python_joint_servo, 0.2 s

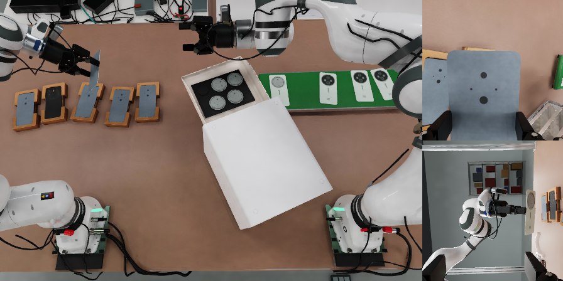R joints 2 35 46 -94 95 137 -43, 524 111 400, -2 100 0, 0 0 -100, 89. L joints 11 3 -1 -125 -45 113 27, 521 466 246, 2 -66 -75, 13 -74 66, 73. Camera -76 3 1047, 35 2 -94, -1 -100 -2
right.servo_j([0.035, 0.615, 0.810, -1.648, 1.656, 2.393, -0.747])
right.gripper.move(0.089)
left.servo_j([0.188, 0.060, -0.022, -2.189, -0.782, 1.974, 0.472])
left.gripper.move(0.073)

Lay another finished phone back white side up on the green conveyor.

left.servo_j([0.159, 0.070, -0.067, -2.169, -1.041, 1.895, 0.557])
left.gripper.move(0.062)
